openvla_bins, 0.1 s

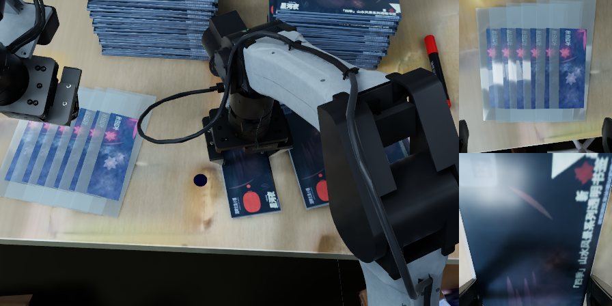R 23 -1 790, -3 46 89, 98 -15 12, 74. L -241 -61 629, 1 18 98, 99 15 -3, 95. Camera 714, 5 -46 -89

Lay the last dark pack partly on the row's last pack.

128 126 124 128 128 128 181 128 128 128 128 128 128 245
